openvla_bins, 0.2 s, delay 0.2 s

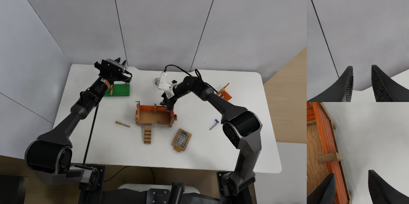R 49 -10 920, -49 29 82, 23 -86 45, 38. L -140 -175 801, 39 -71 58, 90 43 -9, 22. Camera 968, 1 -42 -91

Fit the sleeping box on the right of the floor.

144 117 130 120 140 153 100 128 128 128 128 128 128 60
